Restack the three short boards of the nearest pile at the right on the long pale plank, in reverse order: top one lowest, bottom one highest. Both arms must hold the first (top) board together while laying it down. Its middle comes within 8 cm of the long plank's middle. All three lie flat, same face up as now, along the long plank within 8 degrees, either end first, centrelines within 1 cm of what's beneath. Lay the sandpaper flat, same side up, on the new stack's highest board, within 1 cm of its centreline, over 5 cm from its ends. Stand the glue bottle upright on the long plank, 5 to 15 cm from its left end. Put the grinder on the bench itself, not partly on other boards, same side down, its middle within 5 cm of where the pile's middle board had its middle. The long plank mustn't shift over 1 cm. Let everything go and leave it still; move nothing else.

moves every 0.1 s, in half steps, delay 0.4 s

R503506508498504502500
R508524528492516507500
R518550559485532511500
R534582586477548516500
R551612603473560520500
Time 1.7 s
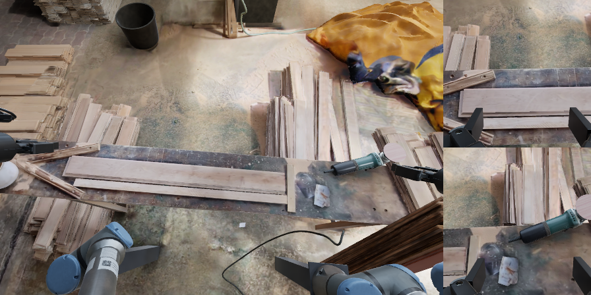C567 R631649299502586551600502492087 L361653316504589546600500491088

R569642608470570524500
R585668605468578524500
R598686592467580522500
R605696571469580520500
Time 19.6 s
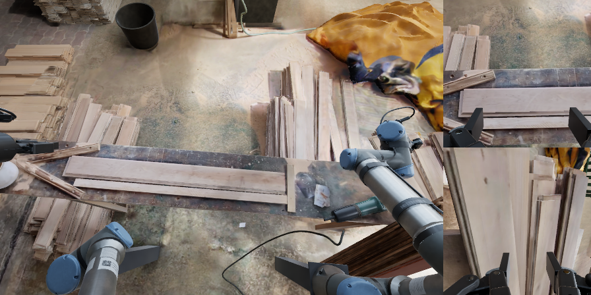C567 R696717337574568503567427514040 L361653316504589546600500491088

R491484489501500490500
hold
hold
hold
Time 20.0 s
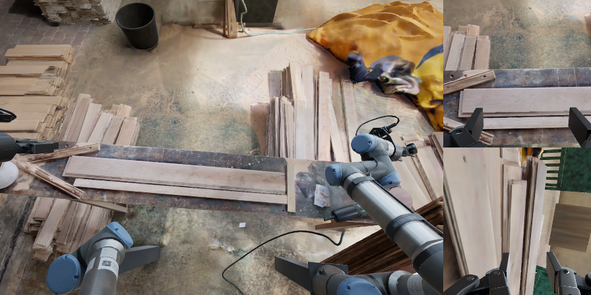C567 R691708329589545503544411512040 L361653316504589546600500491088

hold
hold
hold
hold
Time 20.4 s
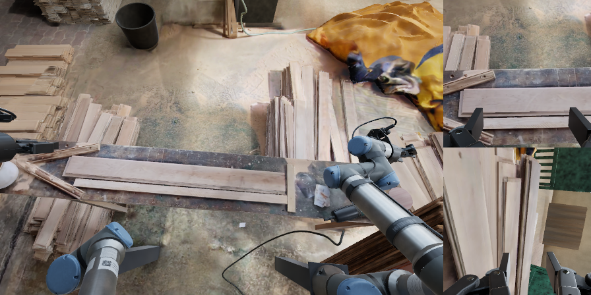C567 R690708329590543503543410512040 L361653316504589546600500491088

hold
R500512498
R503544492
R509586479
R514620463
R516632447
R518630435
R517614431
R514588439
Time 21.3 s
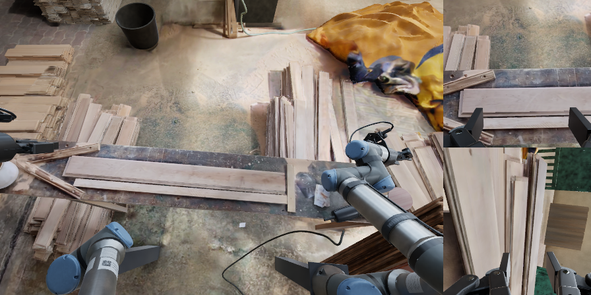C567 R691719326590543504543410511040 L361653316504589546600500491088

R509554457
R505524478
R501508492
R502502496
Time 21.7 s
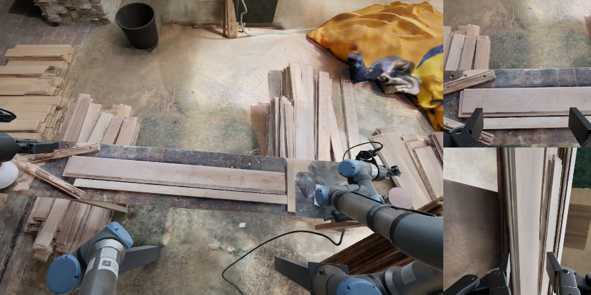C567 R694738316590543504543410511040 L361653316504589546600500491088

R502502498
hold
hold
hold
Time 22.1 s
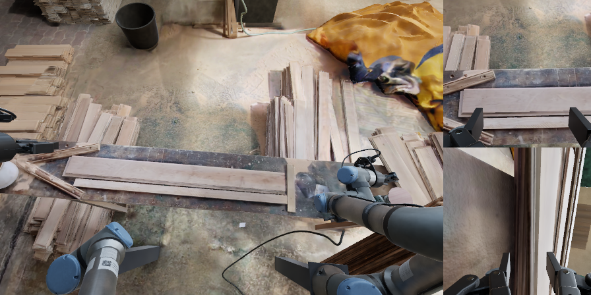C567 R695743312590543504543410511040 L361653316504589546600500491088

hold
R510502501
R520504505
R529504508
R529502510
R529502508
R529502508
R529502508
R529502510
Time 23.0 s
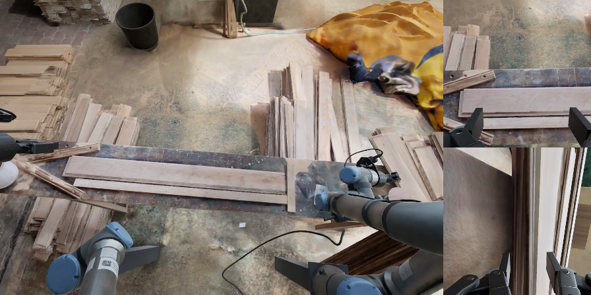C567 R699744313590543503543410512040 L361653316504589546600500491088

R520502507
R514500505
R506500504
R506500504
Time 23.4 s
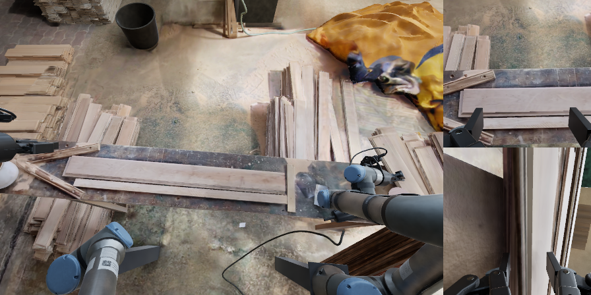C567 R704744314590543503543410512040 L361653316504589546600500491088

R502494504
R502486502
R510474503
R518466505
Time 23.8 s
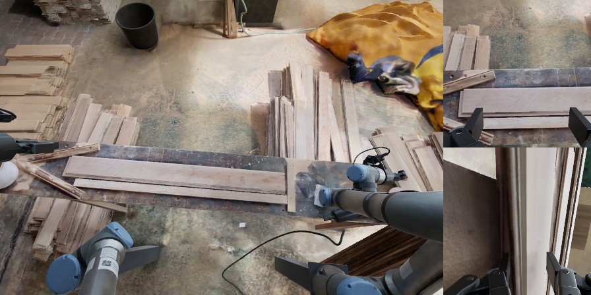C567 R706744315590543503542410512040 L361653316504589546600500491088

R522458507500498500488
R519454509502498500488
R511466507502500500471
R504482506502500500481
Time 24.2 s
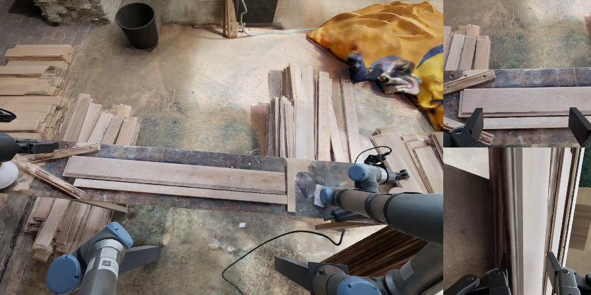C567 R708742315590543503543410512040 L361653316504589546600500491088

R496498502500500500473
R494502500500500500485
R496504500500500500484
R498500500500500500484
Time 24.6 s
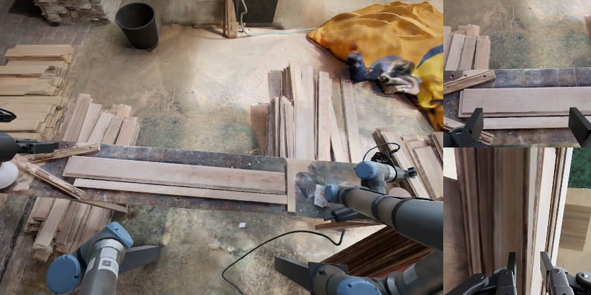C567 R711736316590543504542410512021 L361653316504589546600500491088

R500498502
R500498500
R500482502
R500468502
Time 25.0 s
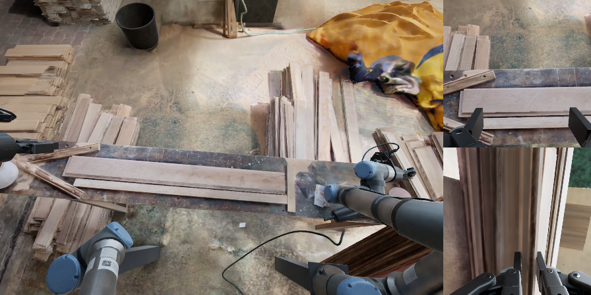C567 R710736316590543504542410512016 L361653316504589546600500491088

R504442504
R507430508498500498490
R509418515498492498490
R509416519496484498490
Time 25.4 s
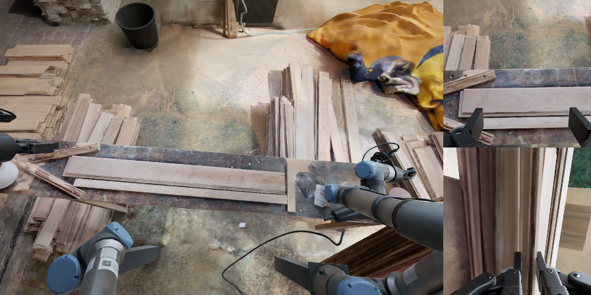C567 R710735316590543504542410513016 L361653316504589546600500491088

R512416531496472498490
R513420539496466498490
R512426553498460498490
R510430559500458500490
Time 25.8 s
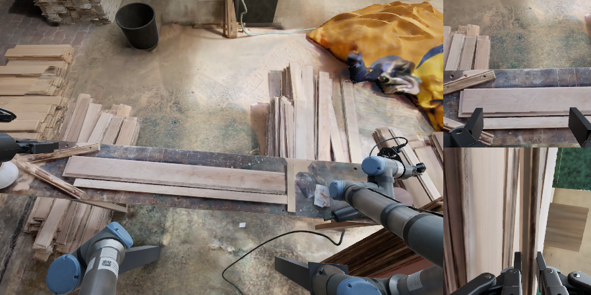C567 R711722317590543505541410515016 L361653316504589546600500491088

R508444554502462500490
R505452544502468500490
R502472524502484500490
R501484512500494500490
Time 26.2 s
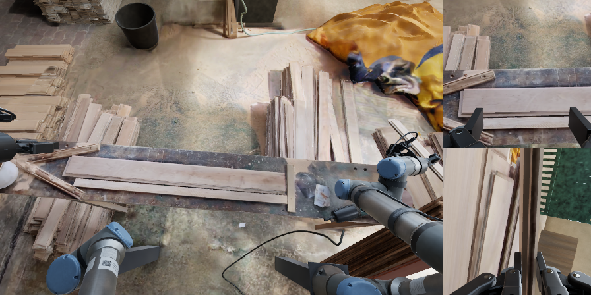C567 R713709325587542524536410526016 L361653316504589546600500491088

R500496502
R500494502
R500494502
R500494500
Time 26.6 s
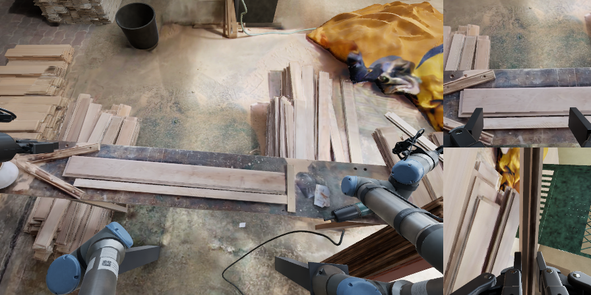C567 R714702332582542539532410531016 L361653316504589546600500491088

hold
R493500509
R472506532500496502490
R438514568500490504490
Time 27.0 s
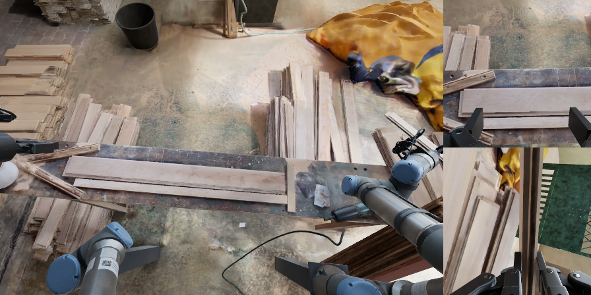C567 R714702332582542538532410531016 L361653316504589546600500491088

R401524603499486508490
R360532630497482510490
R321538646497480512490
R280542653497476510490
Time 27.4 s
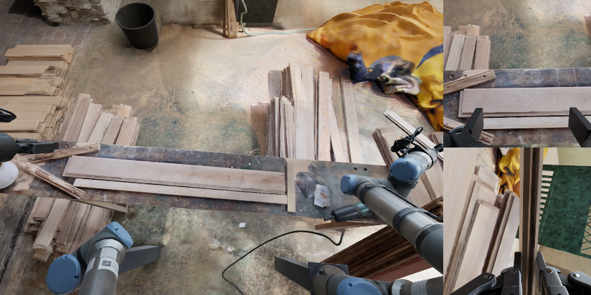C567 R711702335581543540532410531016 L361653316504589546600500491088

R240546652495474510490
R322530594496482506490
R301530582494482506490
R251536577494480506490
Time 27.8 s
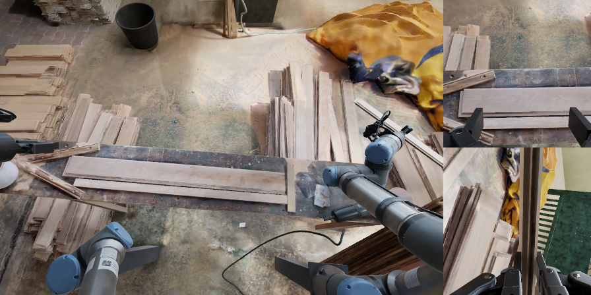C567 R679708362572549549534413537016 L361653316504589546600500491088

R274532567494482506490
R264532544496482504490
R223536525494478502490
R247530521496480502490
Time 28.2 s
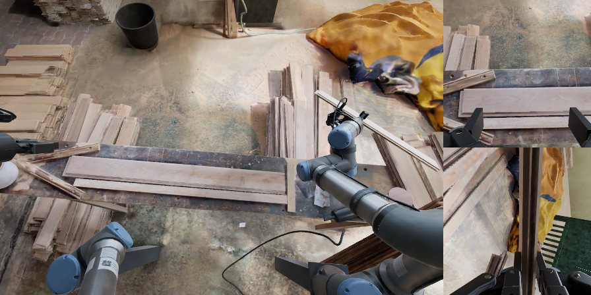C567 R646713378564553556532416543016 L361653316504589546600500491088

R253530493496480500490
R219532463496478500490
R243528465496480500490
R259526440498482498490
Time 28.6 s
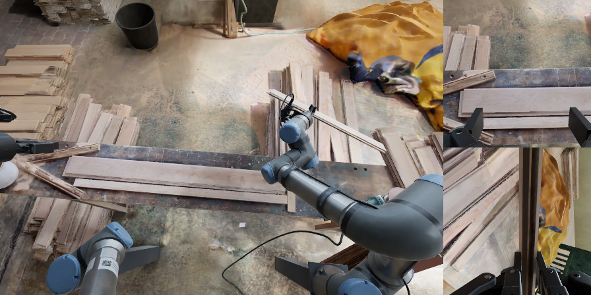C567 R596719387554557562529418550015 L361653316504589546600500491088

R239528411500478496490
R266524418500480500490
R293522400500482498490
R285520374502480498490
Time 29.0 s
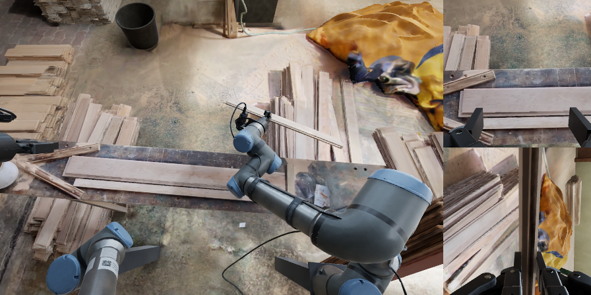C567 R552723382547558567523419554015 L361653316504589546600500491088

R306516387502482498490
R336516383502484498490
R339516367502482496490
R293518317504476496490
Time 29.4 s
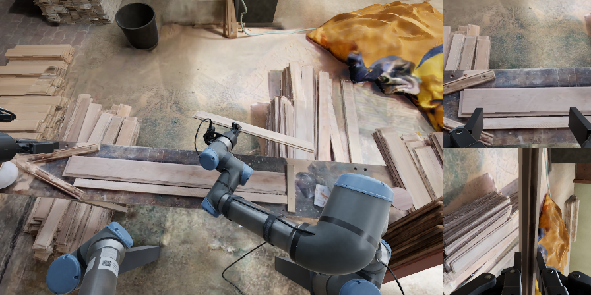C567 R503727362537557573513419557015 L361653316504589546600500491088

R339516336506480496490
R376512360506484498490
R413510394504488500490
R450506435502492500490
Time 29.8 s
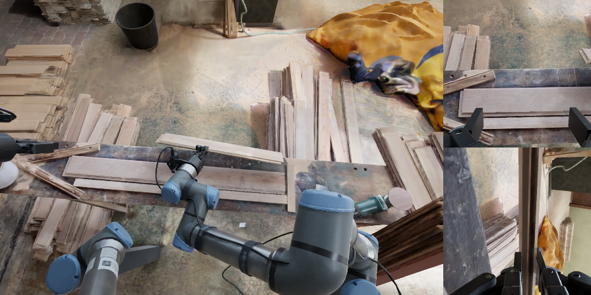C567 R475729340530556577507418557015 L361653316504589546600500491088

R480504473
R496504494
R500504500
R500504500
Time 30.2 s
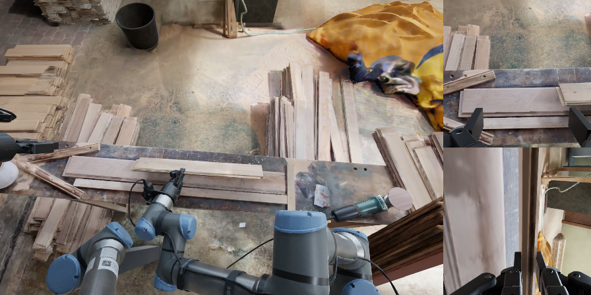C567 R453731317523553582500416555015 L361653316504589546600500491088

R502504500
R502504500
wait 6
L500520502498498494500
L503572510490492477500
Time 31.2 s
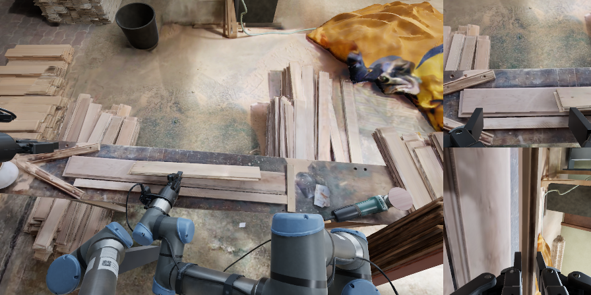C567 R452731315522553582500416554015 L361653316504589546600500491088

L511642513483484451500
L525702510475474428500
L544730499472464410500
L567734487467454398500
L587712476467446392500
L598678473467442394500
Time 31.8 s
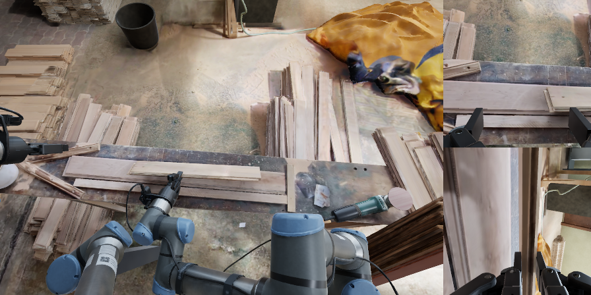C567 R452731315522553582500416554015 L362669318519589541598480498088

L598634473469442402500
L591596480474446414500
L571560485479456433500
L546532493487472457500
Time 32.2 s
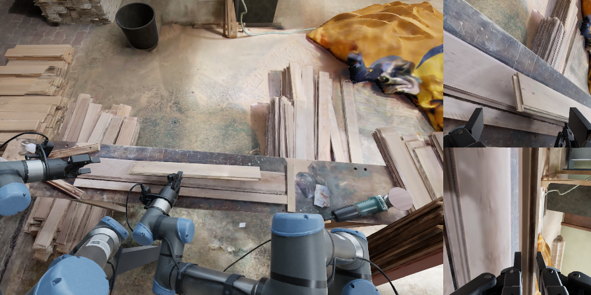C567 R452731315522553582500416554015 L375710315561571536563429532088

L520512497493488480500
L504502500498496494500
hold
hold
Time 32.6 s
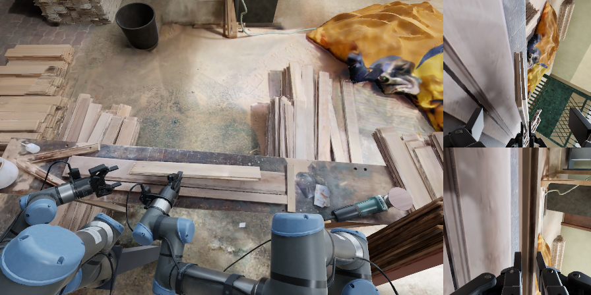C567 R452731315522553582500416554015 L390727312576541550508418556088

hold
hold
L511504507500500500460
L519510513500500500460
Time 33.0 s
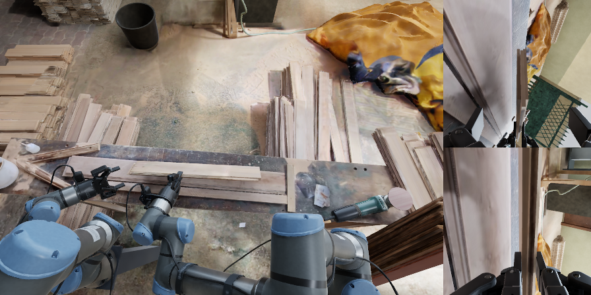C567 R452731315522553582500416554015 L392728312577538552502418558088

L521510515500500500460
L519512515500500500470
L519512517500500500485
L519512515500502500493
L519510513
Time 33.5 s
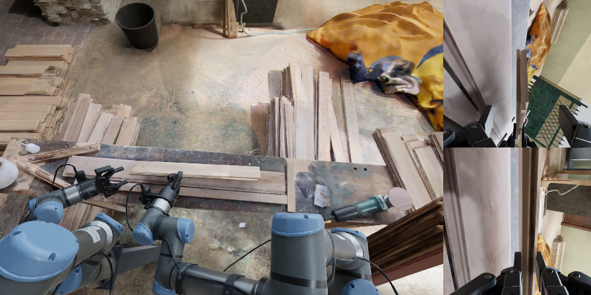C567 R452731315522553582500416554015 L394729313577538552502418558063

L521510515
L519510515
L513506509500500500460
L506504504500500500460
